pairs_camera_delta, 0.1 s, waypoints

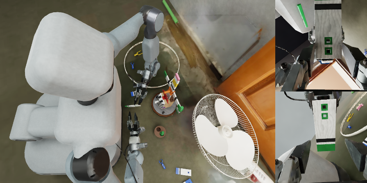R -36 156 1108, -9 -93 35, 62 22 75, 57. L -5 89 1099, -35 94 2, 62 22 75, 42. Camera 1290, 0 -38 -93

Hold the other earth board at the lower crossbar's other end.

R: position x=-1 y=-23 z=+6 rotation rx=-0.6 ry=+0.1 rz=+0.0 grip=+1 | L: position x=-1 y=-1 z=+0 rotation rx=+0.1 ry=+0.4 rz=+0.2 grip=-41
